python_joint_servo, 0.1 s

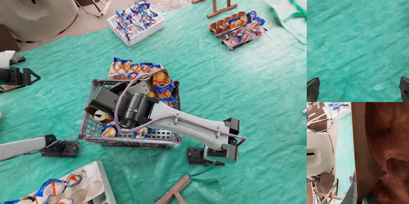R joints 75 104 109 -54 43 115, 230 7 328, 78 28 -56, -43 -39 -81, 3. L joints 13 74 91 -79 6 10, 272 443 310, 48 0 -88, 1 -100 1, 90. Camera -21 -138 788, 38 4 -92, 5 -100 -2
right.servo_j([1.301, 1.817, 1.900, -0.943, 0.742, 2.014])
right.gripper.move(0.003)
left.servo_j([0.220, 1.290, 1.583, -1.380, 0.101, 0.180])
left.gripper.move(0.090)

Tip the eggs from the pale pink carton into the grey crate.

right.servo_j([1.348, 1.661, 1.639, -0.464, 0.927, 1.952])
right.gripper.move(0.000)
